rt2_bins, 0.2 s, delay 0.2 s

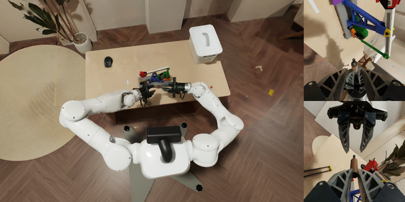R 448 -43 203, 18 97 -18, 71 0 71, 14. L 430 11 222, 48 -69 -54, 72 -5 70, 24. Camera -32 48 1280, 33 -1 -94, -5 -100 0

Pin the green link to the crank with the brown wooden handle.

0 128 128 128 128 128 128 255 129 128 127 127 128 129 182
